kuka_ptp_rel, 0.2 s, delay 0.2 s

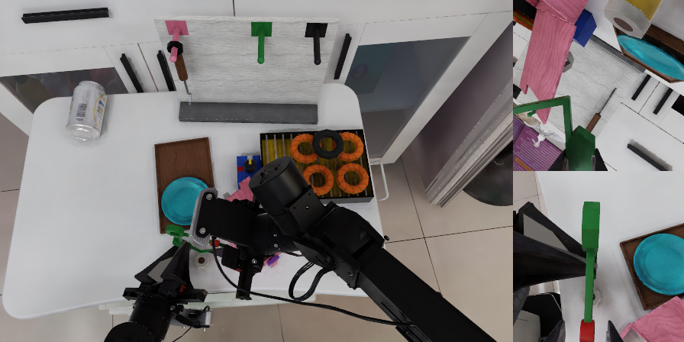R joints 44 101 97 -45 -30 -25, 285 71 157, 3 70 -71, 98 -15 -11, 27. L joints -47 54 21 25 -31 140, 280 135 116, 93 -26 -27, 7 83 -56, 18. Camera 158 12 761, 38 0 -93, 1 -100 0

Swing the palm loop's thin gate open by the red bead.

R: PTP_REL {A1 -0.15, A2 0.31, A3 0.36, A4 -0.53, A5 -0.52, A6 -0.21}
R: GRIP(0.0)
L: PTP_REL {A1 -0.01, A2 -0.01, A3 0.01, A4 -0.18, A5 0.04, A6 0.09}
L: GRIP(0.0)
